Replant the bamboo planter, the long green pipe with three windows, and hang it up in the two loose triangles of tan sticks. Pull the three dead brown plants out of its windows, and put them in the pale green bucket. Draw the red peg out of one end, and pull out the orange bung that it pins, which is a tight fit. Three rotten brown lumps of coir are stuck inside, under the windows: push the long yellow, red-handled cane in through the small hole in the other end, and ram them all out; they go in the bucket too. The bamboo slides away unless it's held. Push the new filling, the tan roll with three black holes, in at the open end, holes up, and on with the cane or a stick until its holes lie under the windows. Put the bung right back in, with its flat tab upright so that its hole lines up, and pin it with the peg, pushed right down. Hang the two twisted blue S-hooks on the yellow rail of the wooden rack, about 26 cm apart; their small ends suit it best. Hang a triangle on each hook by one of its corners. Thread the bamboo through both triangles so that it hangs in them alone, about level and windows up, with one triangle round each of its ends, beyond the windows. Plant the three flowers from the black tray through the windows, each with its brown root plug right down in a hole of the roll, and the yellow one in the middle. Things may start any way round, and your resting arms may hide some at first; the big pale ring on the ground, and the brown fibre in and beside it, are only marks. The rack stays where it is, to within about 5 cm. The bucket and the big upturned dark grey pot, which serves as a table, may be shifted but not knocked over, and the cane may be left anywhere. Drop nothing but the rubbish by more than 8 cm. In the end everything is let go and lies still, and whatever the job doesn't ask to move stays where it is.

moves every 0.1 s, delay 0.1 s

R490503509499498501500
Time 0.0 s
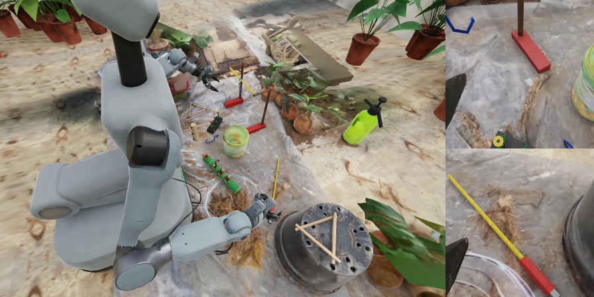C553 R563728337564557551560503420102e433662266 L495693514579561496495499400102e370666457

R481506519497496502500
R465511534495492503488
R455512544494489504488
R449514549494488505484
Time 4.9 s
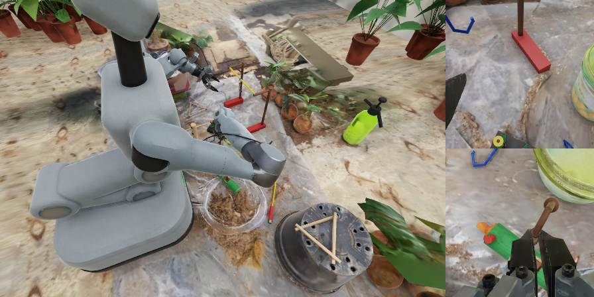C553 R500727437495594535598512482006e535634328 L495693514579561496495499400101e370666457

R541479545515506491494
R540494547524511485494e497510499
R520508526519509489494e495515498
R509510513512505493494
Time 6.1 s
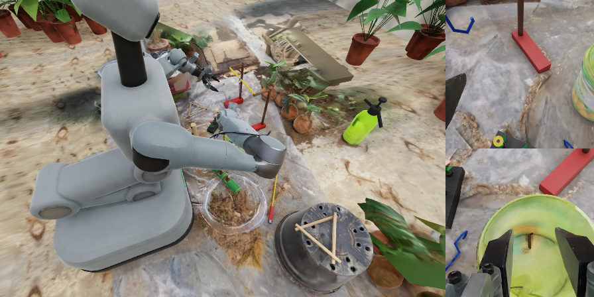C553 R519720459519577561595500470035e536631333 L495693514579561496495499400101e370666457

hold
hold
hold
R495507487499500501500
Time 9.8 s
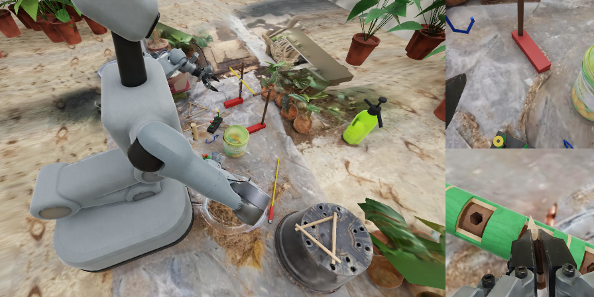C553 R498766406520585549592500462007e522652303 L495693514579561496495499400101e370666457

R505458512501497499494
R507449520502494498494
R513444535503489495494e513480502
R516445545504484493494e515479510
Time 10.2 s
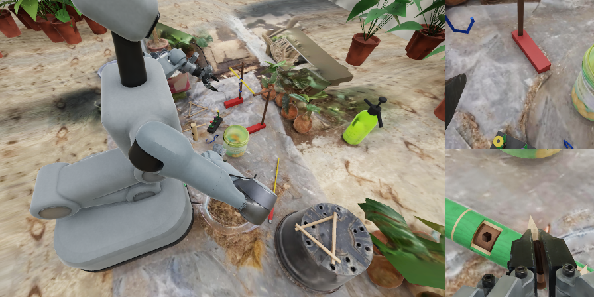C553 R500750411519584550595498468007e526645303 L495693514579561496495499400101e370666457

R519444550505483492494
R520445550505482492494
R521451554505487494494
R525457556504494496494
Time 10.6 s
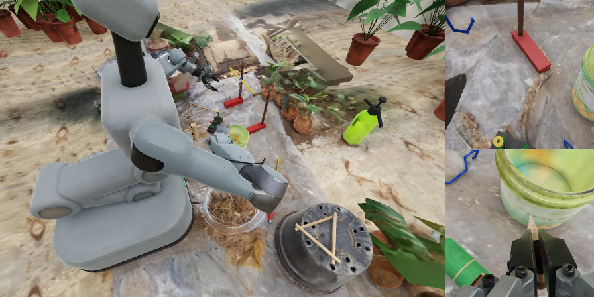C553 R507729430514579559599490491007e533636310 L495693514579561496495499400101e370666457

R526473560504506502494
R528486563504517507494e499509546
R520498548503517508494e496512539
R516502533502513506494
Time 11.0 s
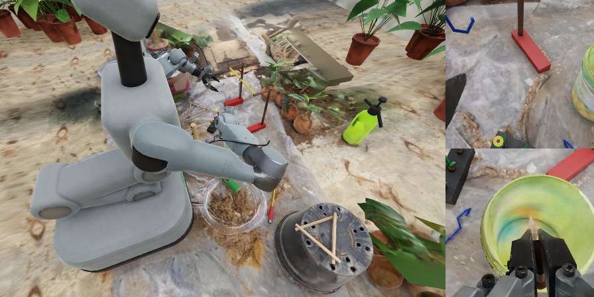C553 R516719453516577562598496479007e535634324 L495693514579561496495499400101e370666457

R509505513501507503530
R503501505501502501530
R500501501500501500524
R500500500500501500507
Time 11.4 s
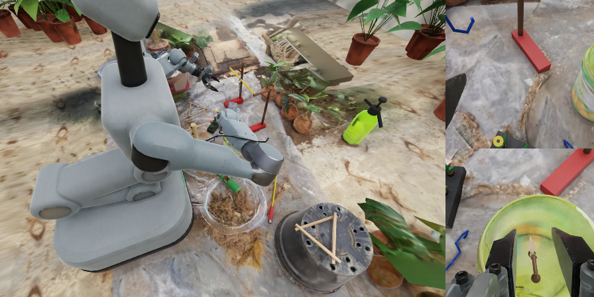C553 R519720459519577561596500471032e534637330 L495693514579561496495499400101e370666457

hold
hold
hold
hold
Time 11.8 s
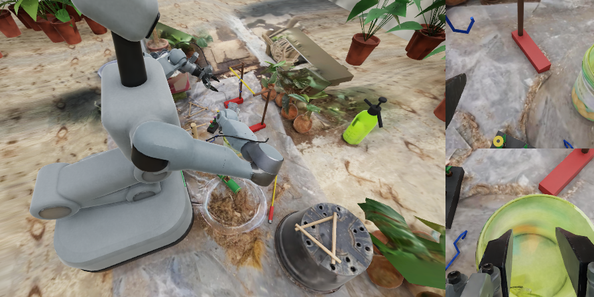C553 R519720459519577561595500470035e533637329 L495693514579561496495499400101e370666457

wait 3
R497506489
R495512476
R492524455498501501500
R488529444498502501500
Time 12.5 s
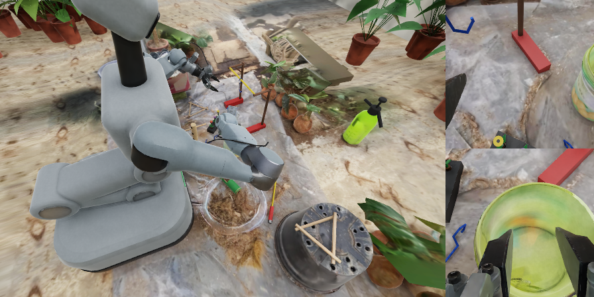C553 R518723453520576562595500470035e533638324 L495693514579561496495499400101e370666457

R485532437498502501500
R483532437498501501500
R485532437498501501500
R484532437498502501500e481508451
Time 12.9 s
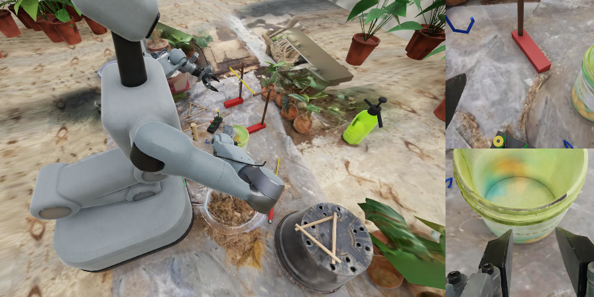C553 R514735428521577560594500467035e530640306 L495693514579561496495499400101e370666457

R485533436497502501505e478508451
R483533437498502502505
R486531439498502502505
R485532438498502502500
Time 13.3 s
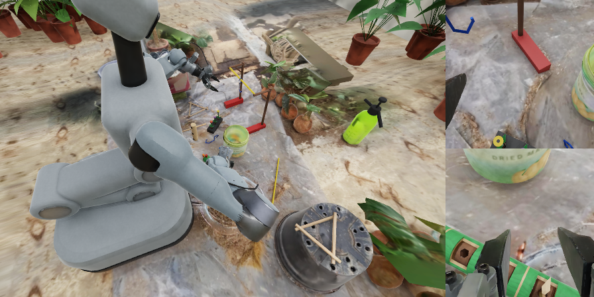C553 R509747404522579558593500464039e523642288 L495693514579561496495499400101e370666457

R490523454e482499471
R493518466498501501500e486500480
R499507485
R500503494
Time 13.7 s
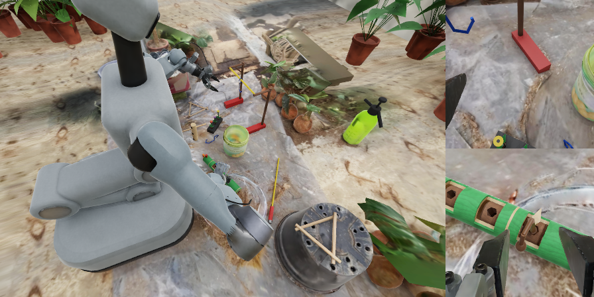C553 R505755387522580556593501463040e517641278 L495693514579561496495499400101e370666457

hold
hold
hold
hold
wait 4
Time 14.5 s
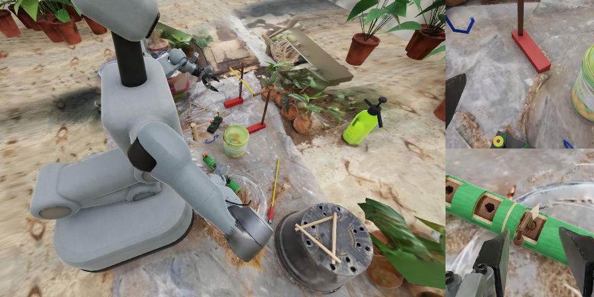C553 R505756387522580556593501462040e517641278 L495693514579561496495499400101e370666457

hold
R503507505
R505514510
R507519516500500499489
R508523517500500499489
R507520514500500500488
